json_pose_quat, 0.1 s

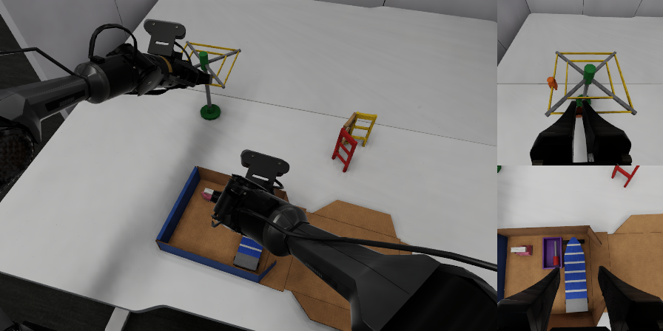R 323 -6 100, 45 -5 -89, -11 -99 -1, 55. L 569 230 186, 77 0 -64, 0 -100 -1, 9. Camera 5 -61 689, 57 15 -81, 25 -97 0
{"right": {"position": [0.323, -0.006, 0.100], "rotation": [0.010, 0.970, -0.055, 0.235], "gripper": 0.055}, "left": {"position": [0.569, 0.230, 0.186], "rotation": [0.003, -0.906, 0.001, -0.424], "gripper": 0.009}}

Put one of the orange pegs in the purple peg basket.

{"right": {"position": [0.352, -0.023, 0.115], "rotation": [0.021, 0.965, -0.066, 0.255], "gripper": 0.048}, "left": {"rotation": [0.004, -0.906, 0.001, -0.424], "gripper": 0.000}}
